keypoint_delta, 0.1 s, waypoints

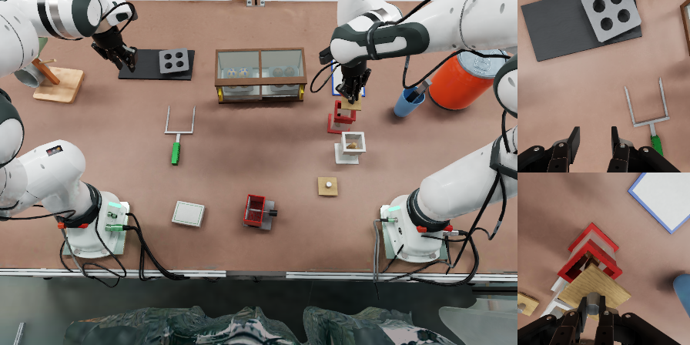R 310 864 592, 23 94 -26, 79 -2 61, 18. L -434 793 666, 0 100 0, 97 0 -26, 41. Camera 1034, -1 93 36, 100 1 0

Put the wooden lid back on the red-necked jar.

R491510500509500508480502485 L499500498497499505506500502
